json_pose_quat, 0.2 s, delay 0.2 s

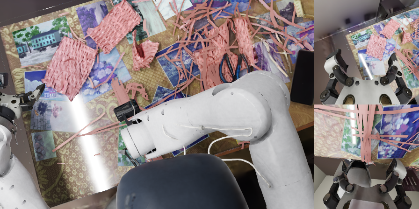R 258 26 80, 1 0 -100, 32 -95 0, 121. L 465 344 215, 81 -22 -54, -26 -97 1, 121. Camera 188 11 1251, 15 -2 -99, -15 -99 0
{"right": {"position": [0.258, 0.026, 0.080], "rotation": [0.001, 0.987, 0.163, 0.003], "gripper": 0.121}, "left": {"position": [0.465, 0.344, 0.215], "rotation": [0.066, 0.871, -0.114, 0.474], "gripper": 0.121}}

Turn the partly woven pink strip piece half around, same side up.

{"right": {"position": [0.253, 0.026, 0.056], "rotation": [0.000, 0.987, 0.163, -0.002], "gripper": 0.081}}
